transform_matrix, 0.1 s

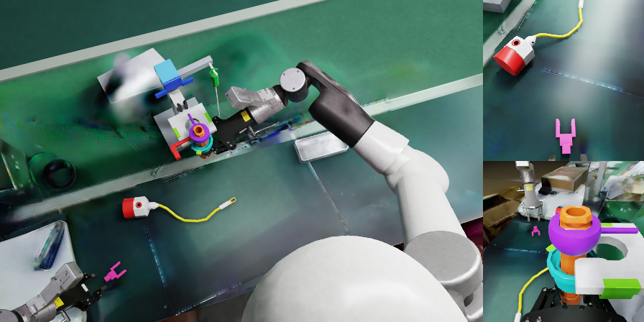R 486 -50 185, 4 95 -31, 100 -4 0, 26. L 357 354 46, 10 -57 -82, -98 -18 0, 33. Camera 153 50 1059, 28 -17 -95, -52 -86 0
right matrix: 0.016 0.999 0.038 0.486 0.305 -0.041 0.952 -0.050 0.952 -0.004 -0.305 0.185; gripper: 0.026
left matrix: 0.148 -0.984 0.101 0.357 -0.804 -0.179 -0.567 0.354 0.576 0.003 -0.818 0.046; gripper: 0.033

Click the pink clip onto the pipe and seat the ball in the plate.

right matrix: 0.013 0.999 0.036 0.501 0.306 -0.038 0.951 -0.049 0.952 -0.001 -0.306 0.185; gripper: 0.000
left matrix: 0.151 -0.983 0.102 0.359 -0.803 -0.182 -0.567 0.348 0.576 0.004 -0.818 0.035
